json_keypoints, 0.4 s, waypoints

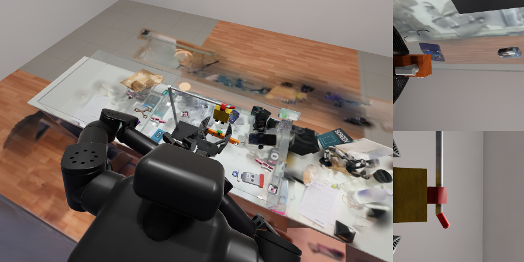R 426 6 312, 96 -1 28, -1 -100 0, 85. L 458 77 119, 92 -27 -29, 30 0 95, 25. Camera 22 -66 894, 46 21 -86, 41 -91 0
{"right": {"points": [310.9, 7.1, 278.8, 426.7, 58.9, 311.7, 425.9, -46.3, 311.9]}, "left": {"points": [348.0, 110.0, 154.1, 464.8, 77.1, 140.8, 451.1, 77.0, 97.6]}}

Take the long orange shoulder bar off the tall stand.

{"right": {"points": [272.8, -60.6, 258.8, 388.1, -12.4, 260.9, 395.9, -81.9, 260.3]}, "left": {"points": [374.0, 61.6, 109.9, 484.7, 22.0, 136.1, 488.2, 24.0, 116.5]}}
